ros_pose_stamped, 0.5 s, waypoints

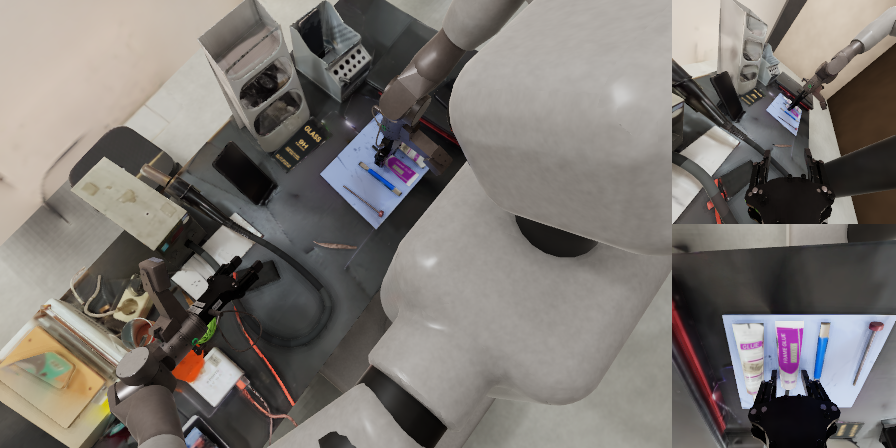R 302 -258 27, 4 0 -100, 1 100 0, 39. L 329 173 198, 9 -95 -31, -76 -27 60, 56. Camera 56 219 1112, 20 -23 -95, -76 -65 0
right_pose: {position: {x: 0.3024, y: -0.2578, z: 0.0271}, orientation: {x: 0.007, y: 1.000, z: 0.000, w: 0.022}}
right_gripper: {position: 0.0393}
left_pose: {position: {x: 0.3286, y: 0.1733, z: 0.1979}, orientation: {x: 0.744, y: -0.314, z: 0.281, w: 0.518}}
left_gripper: {position: 0.0564}

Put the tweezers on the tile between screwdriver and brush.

right_pose: {position: {x: 0.3002, y: -0.2584, z: 0.0261}, orientation: {x: 0.006, y: 1.000, z: -0.001, w: 0.021}}
right_gripper: {position: 0.0394}
left_pose: {position: {x: 0.3285, y: 0.1733, z: 0.1979}, orientation: {x: 0.745, y: -0.314, z: 0.281, w: 0.517}}
left_gripper: {position: 0.0573}
